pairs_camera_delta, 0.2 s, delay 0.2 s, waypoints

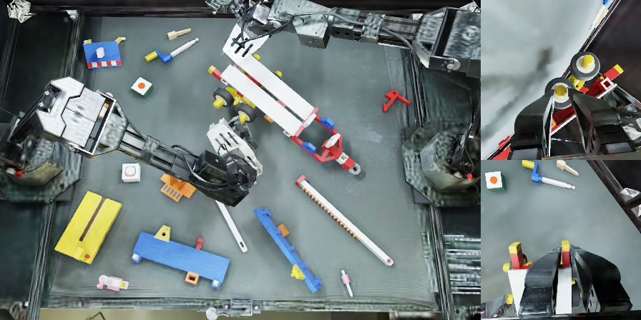R -14 -254 1008, -40 2 92, 60 -75 28, 10. L 0 -82 1009, -1 -64 77, -54 -64 -54, 17. Camera 993, 0 -35 -93

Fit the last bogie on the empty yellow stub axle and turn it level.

R: position x=+0 y=+0 z=+0 rotation rx=-0.2 ry=+0.1 rz=-0.4 grip=-10 | L: position x=-1 y=+1 z=-1 rotation rx=+2.2 ry=-2.2 rz=+1.0 grip=-17
